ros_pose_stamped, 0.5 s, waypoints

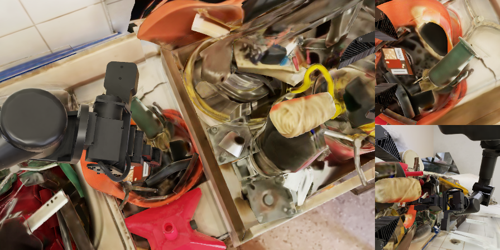R 354 -287 286, -13 96 -26, 99 14 0, 84. L 385 83 85, 14 -4 -99, -30 -96 0, 68. Camera 156 22 792, 36 -8 -93, -22 -97 0
right_pose: {position: {x: 0.3544, y: -0.2869, z: 0.2865}, orientation: {x: -0.522, y: -0.599, z: -0.400, w: 0.458}}
right_gripper: {position: 0.0835}
left_pose: {position: {x: 0.3851, y: 0.0829, z: 0.0854}, orientation: {x: 0.986, y: -0.149, z: 0.071, w: 0.011}}
left_gripper: {position: 0.0684}

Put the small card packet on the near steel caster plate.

right_pose: {position: {x: 0.3554, y: -0.2896, z: 0.2895}, orientation: {x: -0.522, y: -0.600, z: -0.401, w: 0.455}}
right_gripper: {position: 0.0838}
left_pose: {position: {x: 0.3926, y: 0.0813, z: 0.0224}, orientation: {x: 0.993, y: -0.112, z: -0.014, w: -0.028}}
left_gripper: {position: 0.0680}
